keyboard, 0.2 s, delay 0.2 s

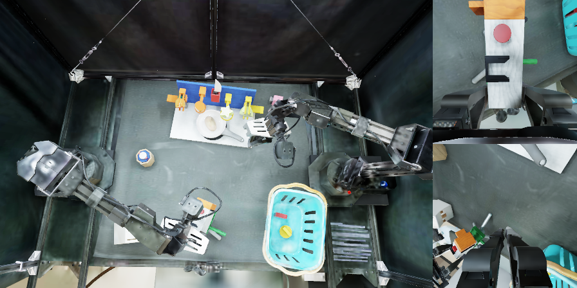R 116 831 260, -41 87 -29, 87 47 17, 0. L -60 900 -14, 31 94 10, 88 -25 -40, 40. Camera 1043, 1 95 30, 100 -1 0

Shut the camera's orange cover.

L> w1 x40
